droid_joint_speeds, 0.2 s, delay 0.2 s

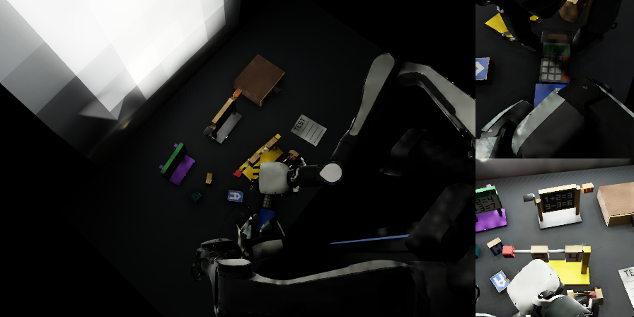R joints -33 -103 49 -101 -60 27, 286 98 15, -23 45 -86, 89 46 1, 45, tips -48 -106 67, -48 -36 73, -30 -74 2, -42 -74 -12, -52 -71 -29. L joints 88 -64 82 -94 84 -61, 238 187 19, 35 -61 -71, -87 -50 0, 45, tips 9 -104 79, 10 -34 81, 18 -73 14, 36 -72 6, 55 -70 -2. Camera 239 317 1011, 19 -21 -96, -76 -65 0

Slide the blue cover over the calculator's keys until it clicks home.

[0.00, 0.00, 0.00, 0.00, 0.00, 0.00, 1.00, 0.000, 0.000, 0.000, 0.000, 0.000, 0.000, 0.000, 0.000, 0.000, 0.000, 0.000, 0.000, 0.000, 0.000, 0.000, -0.10, -0.01, -0.01, 0.05, -0.02, -0.10, 1.00, 0.000, 0.000, 0.000, 0.000, 0.000, 0.000, 0.000, 0.000, 0.000, 0.000, 0.000, 0.000, 0.000, 0.000, 0.000]
